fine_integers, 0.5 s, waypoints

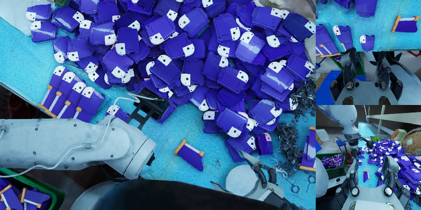R 237 -103 221, 48 88 -1, 87 -48 12, 74. L 245 86 76, 8 -3 -100, -36 -93 0, 61. Camera 189 21 1050, 17 4 -99, 21 -98 0
23710,-10303,22117,-15431,-10466,-16488,7440,24546,8646,7645,30700,-5680,1306,6066

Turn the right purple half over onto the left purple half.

done
